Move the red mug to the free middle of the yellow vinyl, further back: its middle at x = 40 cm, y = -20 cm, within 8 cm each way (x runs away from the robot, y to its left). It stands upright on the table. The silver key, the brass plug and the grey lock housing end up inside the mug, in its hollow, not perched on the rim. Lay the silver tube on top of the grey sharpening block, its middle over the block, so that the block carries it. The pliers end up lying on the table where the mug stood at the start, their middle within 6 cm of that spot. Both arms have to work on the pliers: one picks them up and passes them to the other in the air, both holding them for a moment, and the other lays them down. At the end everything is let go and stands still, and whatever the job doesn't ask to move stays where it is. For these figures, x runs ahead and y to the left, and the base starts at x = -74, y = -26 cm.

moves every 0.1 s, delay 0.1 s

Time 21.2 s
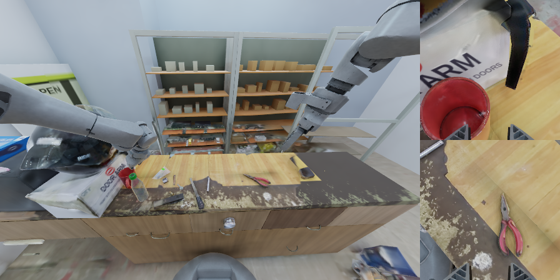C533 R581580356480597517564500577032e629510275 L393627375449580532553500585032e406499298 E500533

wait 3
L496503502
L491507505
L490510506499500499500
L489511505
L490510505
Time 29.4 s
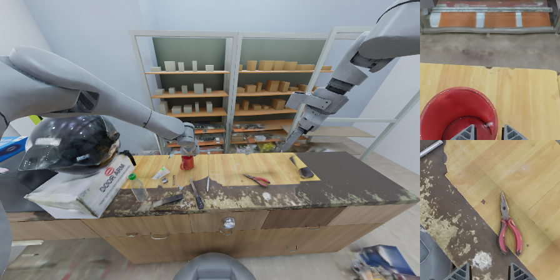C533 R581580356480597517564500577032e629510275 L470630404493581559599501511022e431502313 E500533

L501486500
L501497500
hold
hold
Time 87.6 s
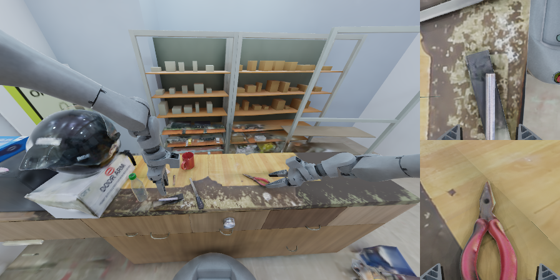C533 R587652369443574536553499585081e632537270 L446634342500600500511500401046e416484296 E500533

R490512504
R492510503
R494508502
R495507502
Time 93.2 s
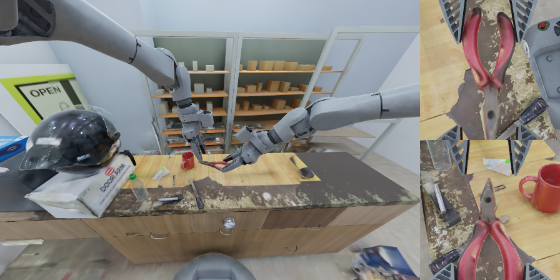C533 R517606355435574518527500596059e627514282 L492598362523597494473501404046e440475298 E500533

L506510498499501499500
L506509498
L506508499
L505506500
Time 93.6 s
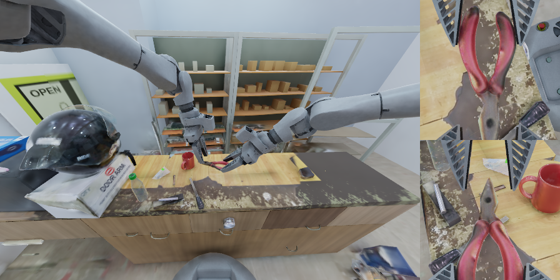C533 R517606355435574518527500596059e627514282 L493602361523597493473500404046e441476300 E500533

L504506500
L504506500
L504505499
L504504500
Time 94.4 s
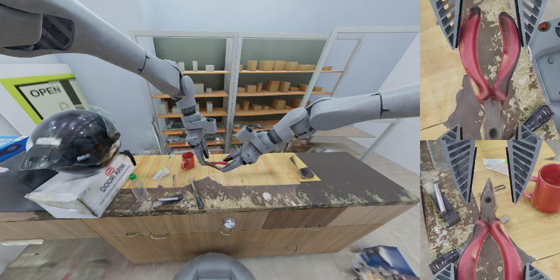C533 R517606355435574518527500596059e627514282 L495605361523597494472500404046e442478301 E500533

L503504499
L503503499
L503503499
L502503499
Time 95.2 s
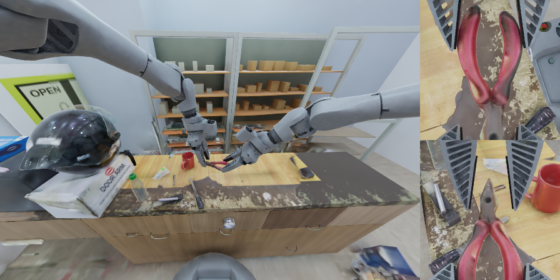C533 R517606355435574518527500596059e627514282 L496607361524597494472500404046e442479302 E500533

L502503499
L502503499
L502502499
L502501499499500500492
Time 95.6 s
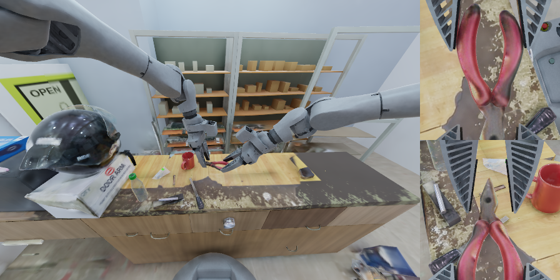C533 R517606355435574518527500596059e627514282 L496608361523597494472500404046e442479302 E500533

L502501499499500500492
L501501500500500500484
L500500500500500500484
L500500500500500500484
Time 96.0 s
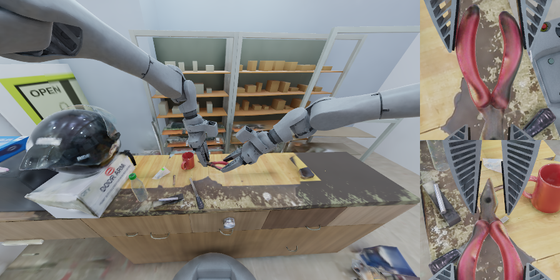C533 R517606355435574518527500596059e627514282 L497608361523597493472500404028e443479303 E500533

L500500501500500500486
L500500501500500500486
L500500501500500500492
L500500501500500500492
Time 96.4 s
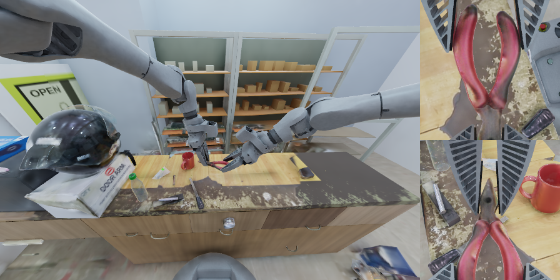C533 R517606355435574518527500596059e627514282 L497608361523597493472499404022e443480303 E500533

L500500501500500500492
hold
hold
hold
R499500499500500500523
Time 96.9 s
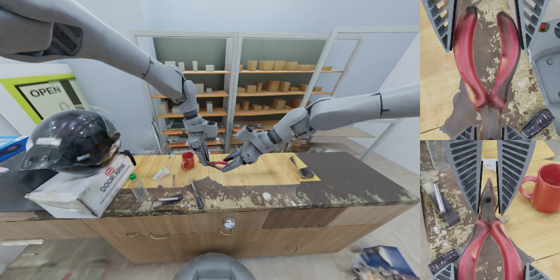C533 R517606355435574518527500596059e627514282 L497608361523597493472499404022e443480303 E500533

R499500499500500500523
R500500499500500500522
R501500501500500500505
hold
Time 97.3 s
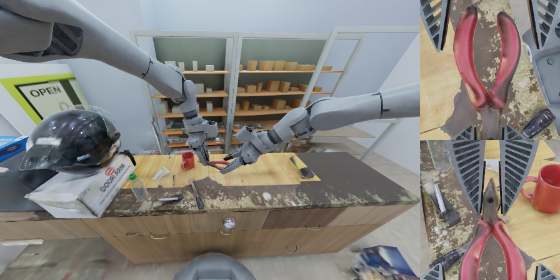C533 R516606355435574518526500596080e627513281 L497608361523597493472500404022e443480303 E500533

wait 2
R505491499
R510481497
R515468497
R519460496
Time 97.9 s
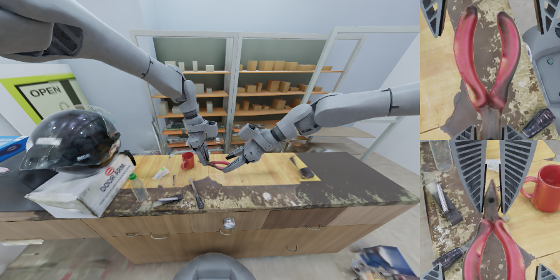C533 R519602354435574517526501596080e628513278 L496608361523597493472499404022e443480303 E500533

R520456497
R520455497
R512471499
R504487502
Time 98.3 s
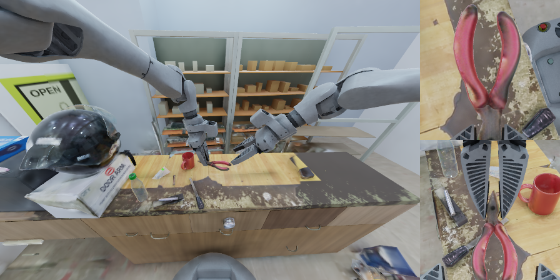C533 R527587352435574517526500597080e631512270 L496608361523597493472499404022e443480303 E500533

R501498501
hold
hold
L496502503501504501490
L493503505502509502490
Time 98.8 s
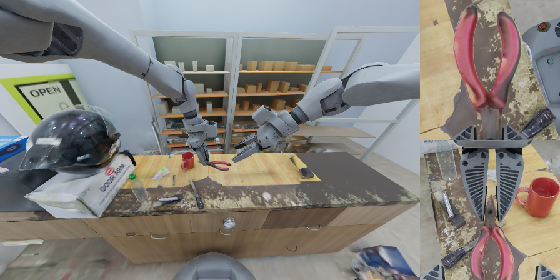C533 R527585352435574518526500596080e631512269 L496608361523597493471500404022e443480303 E500533

L490505506502511503490
L488506507502512503490
L489505507502511503490
L489505507502511503490
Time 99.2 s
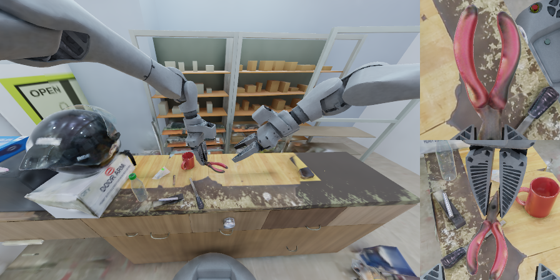C533 R528585352435574518526500596080e631512269 L493610364518598493456502410022e444481304 E500533

L487506507503512503490
L488506506502511503490
L489505506502511503490
L488505507502512503490
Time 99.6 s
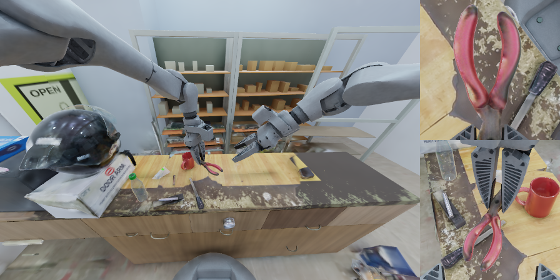C533 R528585352435574518526500596080e631512269 L489612366513599494442503419022e445483306 E500533

L489505506502511503490
L489506507502511503490
L487506507502512503490
L488505506502510503490
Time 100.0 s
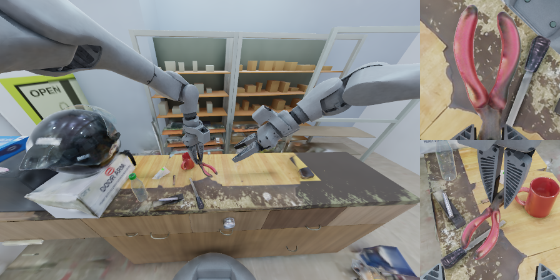C533 R528585352435574518526500596080e631512269 L485614369508600496429503430022e446485307 E500533

L488505506502511503490
L488505508503512503490
L489505507502511503490e507503502
L489505507502511503490e508503502
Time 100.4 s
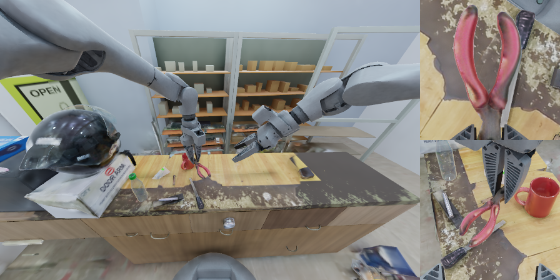C533 R528585352435574518526500596080e631512269 L480616372503600499418502443022e446487308 E500533

L489505508503512503490
L489505507502511503490
L489505506502511503490
L487506507503512503490
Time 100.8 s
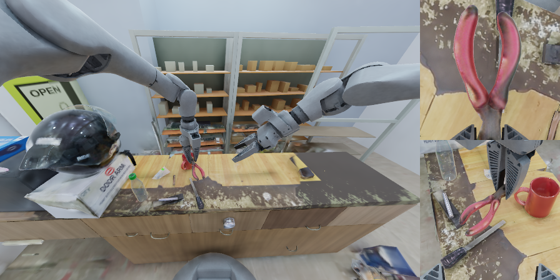C533 R528585352435574518526500596080e631512269 L476617375499600502410500457022e448488309 E500533

L488505506502511503490
L488505505502510503490
L487505507503511503490
L488505505502511503490
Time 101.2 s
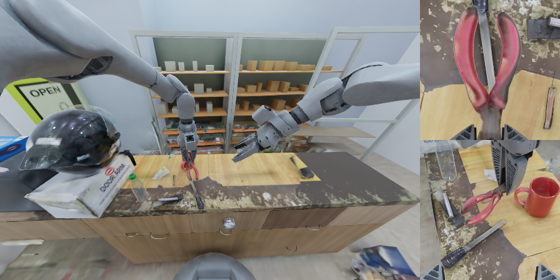C533 R528585352435574518526500596080e631512269 L472620377495600506404497473022e449489309 E500533

L488504505502511503490
L487505506502512503490
L487505505502511503490
L487506504502510503490
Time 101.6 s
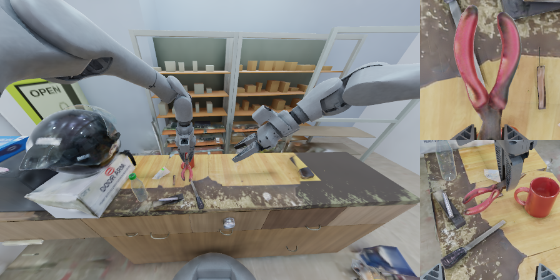C533 R528585352435574518526500596080e631512269 L467621380493599511401494490022e448489310 E500533

L486506505502511503490
L487505504502511503490
L487505503501508502490
L486505503499506502490
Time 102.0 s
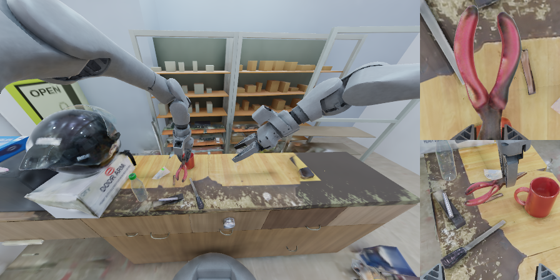C533 R528585352435574518526500596080e631512269 L463624382490598515401490505022e447490310 E500533

L484505505499505503490
L484506505499505503490
L485507505499506502490
L488505504499504502490
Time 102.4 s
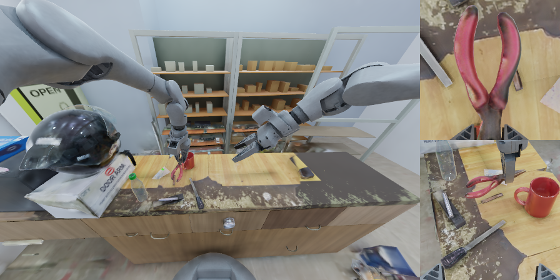C533 R528585352435574518526500596080e631512269 L457625383488598515402486514022e447492311 E500533

L489505503499503502490
L488505504498504502490
L486506504498505502490
L486506504498505502490
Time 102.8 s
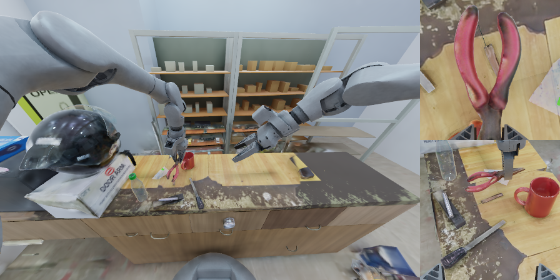C533 R528585352435574518526500596080e631512269 L452627385487598514403484520022e447495312 E500533

L487506504498505502490
L487506504499504502490
L490505503499503502490
L489504503499503502490
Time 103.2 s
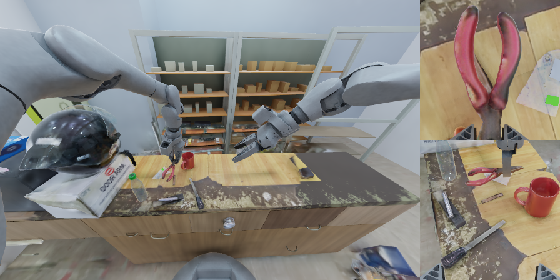C533 R528585352435574518526500596080e631512269 L447630386485598513406482527022e448498314 E500533

L487505503499504502490
L486506503498505502490
L487506503498505502490
L487506503498504502490
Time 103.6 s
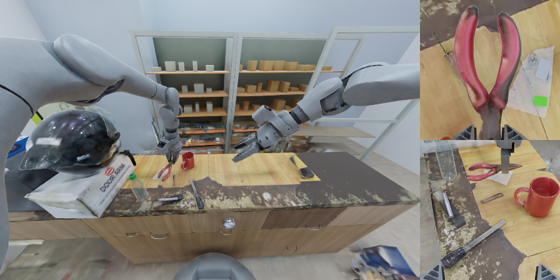C533 R528585352435574518526500596080e631512269 L442632387482598512408479534022e448501315 E500533

L487506503499504502490
L488505503499504502490
L487505503499504502490
L485506503498504502490
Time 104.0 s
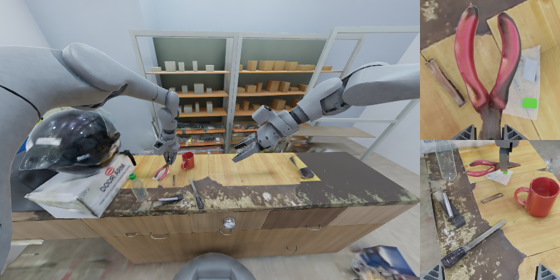C533 R528585352435574518526500596080e631512269 L437634388481597511411478540022e449503316 E500533

L484506502498504502490e508506502
L485506502499504502490e507505502
L487504506500505503490
L487504506499505502490
